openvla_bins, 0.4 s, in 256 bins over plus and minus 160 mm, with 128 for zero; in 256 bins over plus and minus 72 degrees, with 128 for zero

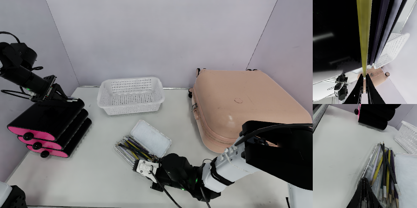R -50 261 574, -80 10 59, 26 -83 49, 0. L -369 -19 589, 40 45 80, 11 -89 45, 5. Camera 601, 2 -75 -66

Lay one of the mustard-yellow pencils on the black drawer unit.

128 128 128 128 128 128 0 129 128 139 130 129 127 0
